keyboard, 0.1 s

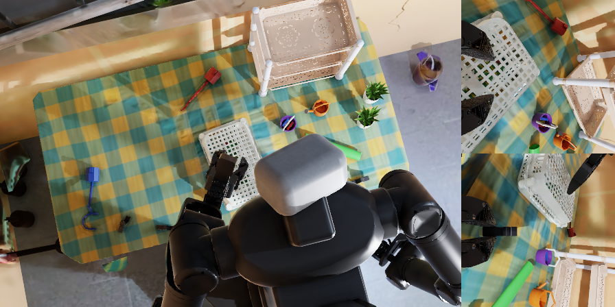R 266 1756 151, -60 42 68, 75 -2 66, 14. L 8 1705 254, 25 71 66, 93 1 -36, 50. Camera 1798, 0 99 15, 100 0 0

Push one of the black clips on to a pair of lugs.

R> a11 r5 k2 q5 l4 x14 L> f3 s1
